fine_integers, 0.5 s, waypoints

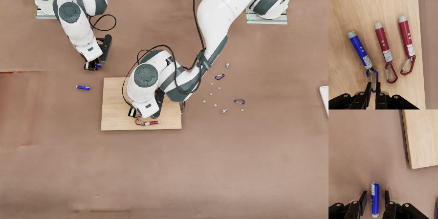R 326 -288 12, 0 -1 -100, 99 -15 0, 34. L 531 -103 42, -5 -20 -98, 98 -22 -1, 12. Camera 872 23 1030, -32 0 -95, -1 100 0
32638,-28845,1216,23812,20423,-108,3436,53094,-10254,4192,23462,18867,-2513,1245

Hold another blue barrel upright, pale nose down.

32728,-28711,1204,23798,20427,-87,3407,53341,-10496,4052,23359,18889,-2463,9
